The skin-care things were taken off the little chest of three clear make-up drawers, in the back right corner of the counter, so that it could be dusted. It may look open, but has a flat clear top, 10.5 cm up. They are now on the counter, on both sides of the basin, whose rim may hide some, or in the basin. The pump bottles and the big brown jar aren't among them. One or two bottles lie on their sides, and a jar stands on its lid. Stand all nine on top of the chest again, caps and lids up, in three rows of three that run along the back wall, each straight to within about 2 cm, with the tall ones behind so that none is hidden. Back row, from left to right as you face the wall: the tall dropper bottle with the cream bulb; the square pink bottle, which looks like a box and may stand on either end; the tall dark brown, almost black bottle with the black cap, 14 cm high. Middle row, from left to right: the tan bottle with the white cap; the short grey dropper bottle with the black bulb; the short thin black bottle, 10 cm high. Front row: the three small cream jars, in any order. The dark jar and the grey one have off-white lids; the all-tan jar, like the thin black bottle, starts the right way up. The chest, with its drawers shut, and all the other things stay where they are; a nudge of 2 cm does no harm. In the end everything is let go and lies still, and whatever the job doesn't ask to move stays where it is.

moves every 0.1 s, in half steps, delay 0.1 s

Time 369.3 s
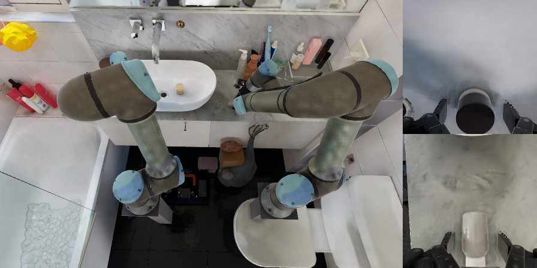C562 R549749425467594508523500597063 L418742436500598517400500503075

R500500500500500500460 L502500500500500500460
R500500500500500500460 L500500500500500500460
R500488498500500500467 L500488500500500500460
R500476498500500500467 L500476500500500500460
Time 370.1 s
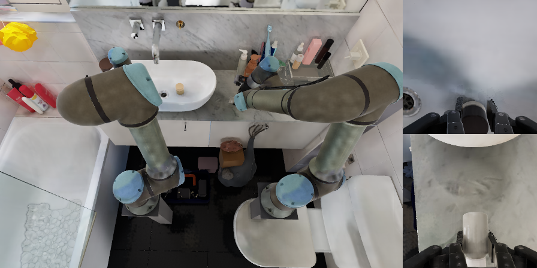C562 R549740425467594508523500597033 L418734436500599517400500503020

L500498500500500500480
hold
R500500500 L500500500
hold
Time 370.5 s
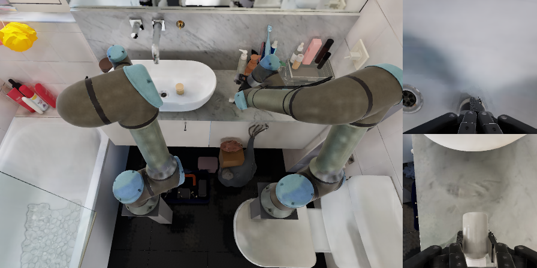C562 R549740425467594508523500597033 L418734436500599517400500503001

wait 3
R519492504505494493490 L500500500500500500540
R536484509510488487490 L500500500500500500540
R573468517522474471490 L500500500500500500540
R598458523531464462490 L500498500500500500540
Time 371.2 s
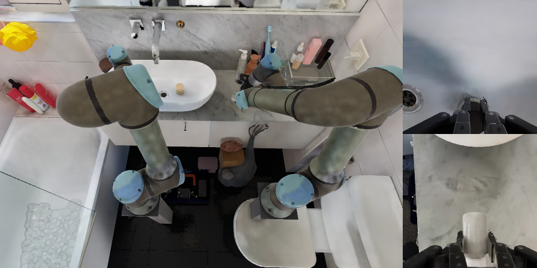C562 R555737426474596511516493599033 L418734436500599517400500503028

R623446530538456453490 L500498500500500500540
R627446534540454450490 L500498500500500500535
R630444537540452450490 L499500510488490498523
R630446539540452450490 L499500522475482497510
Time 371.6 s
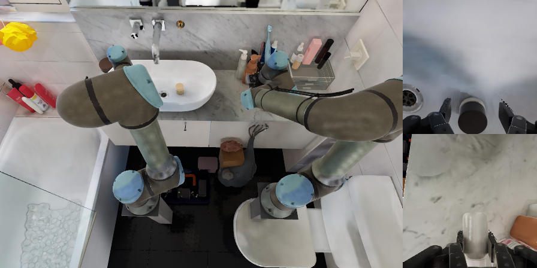C562 R577727432498595532480468593033 L418733436501599516400500502076

R631446543540452450490 L501504538457468496500
R629448546540452448490 L502508544447462495500
R628452550540452448490 L502524532457468496500
R628456552540452448490 L502540516473480497500
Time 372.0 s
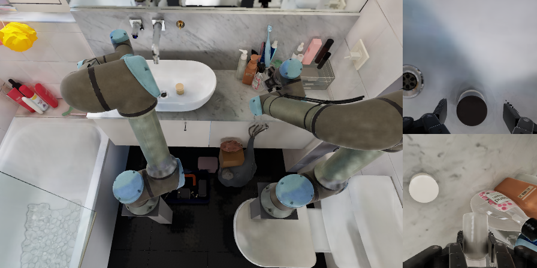C562 R601717441513581557442459571033 L418734444503599487402501480076

R628460556538452449490 L502542500490492499500
R627460560536452449490 L502532500
R624466568536454449490 L501518496500502500460
R625468574536454449490 L502510498500502500460
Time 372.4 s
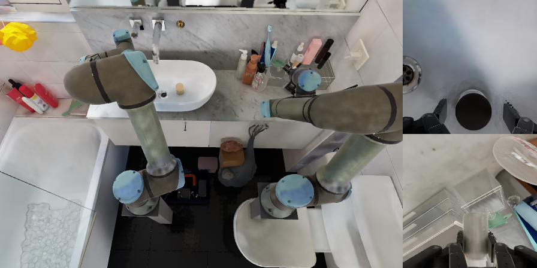C562 R624709452515560579413470539033 L418740444504598483403500477075

R621476577534454449490 L500504498500500500460
R619480577532456451490 L500502500500500500460
R594498568525466462490 L500490500500500500460
R570510557518474471490 L500478500500500500460
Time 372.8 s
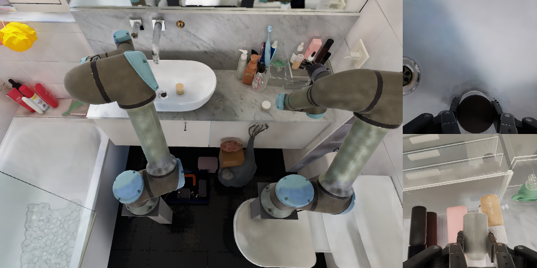C562 R645705466506538592401494509033 L418741443504598483403500477046

R533532538508488485490 L500456500500500500460
R516544528503494494490 L500442502
R502546512 L500456502
R501534508 L500480500
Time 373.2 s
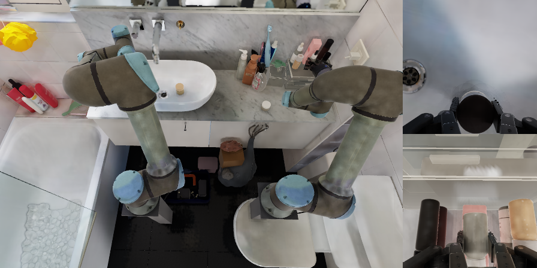C562 R649712472502534594400500502033 L418732443504598483403500477046

R502518500
R502508500
hold
hold
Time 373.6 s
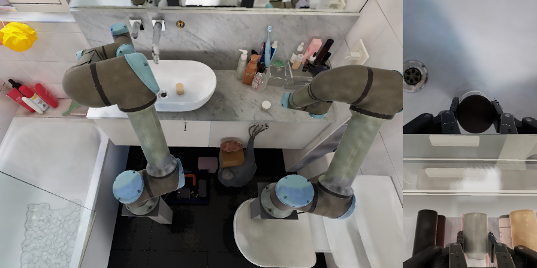C562 R649714472502534594400500502033 L418732443504598483403500477046

R502502500500502500519
R502502500500502500519
R500496484500500500519
R498490470500498500511
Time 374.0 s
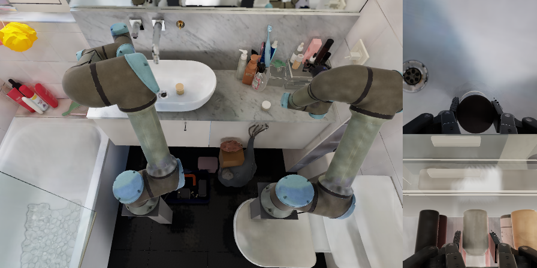C562 R649714472503534594400500503052 L418732443504598483403500477046

R490484439498498500500
R484482421496496499500
R452498399492488497525
R429514392487480496525
